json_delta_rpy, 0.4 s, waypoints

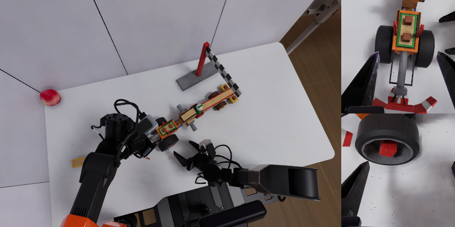R 238 18 52, 76 52 -40, 28 -81 -52, 93. L 303 116 187, 27 -59 -76, -90 -43 1, 66. Camera 177 86 823, 27 -7 -96, -26 -97 0

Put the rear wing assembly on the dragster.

{"right": {"position": {"x": -0.1, "y": 0.0, "z": -0.1}, "rotation": {"roll": -0.1, "pitch": 0.0, "yaw": 0.1}, "grip": 1.00}, "left": {"position": {"x": -46.7, "y": 109.7, "z": -3.9}, "rotation": {"roll": -1.1, "pitch": -1.3, "yaw": 23.9}, "grip": 0.66}}
